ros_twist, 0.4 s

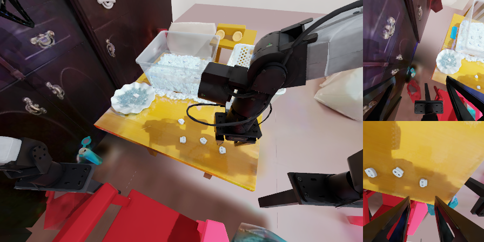R 102 -111 70, -4 4 -100, -4 -100 -4, 47. L 280 445 318, 50 2 -87, 0 -100 -2, 98. Camera -83 0 424, 59 6 -81, 5 -100 -3

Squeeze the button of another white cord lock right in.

right_twist: {linear: {x: -0.003, y: 0.001, z: -0.026}, angular: {x: -0.01, y: 0.00, z: -0.01}}
right_gripper: {position: 0.048}
left_twist: {linear: {x: 0.000, y: 0.000, z: 0.000}, angular: {x: 0.00, y: 0.00, z: 0.00}}
left_gripper: {position: 0.098}
